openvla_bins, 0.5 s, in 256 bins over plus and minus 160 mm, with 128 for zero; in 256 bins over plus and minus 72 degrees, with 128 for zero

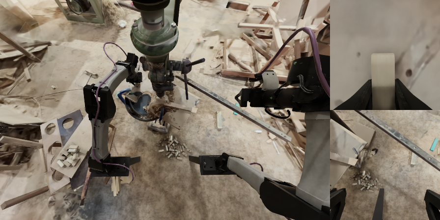R 350 -51 470, -2 -12 99, 100 0 2, 90. L -205 -215 822, -1 2 100, 100 0 1, 23. Camera 720, 1 -35 -94

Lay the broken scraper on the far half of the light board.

128 128 128 128 128 128 255 130 109 91 137 130 129 117
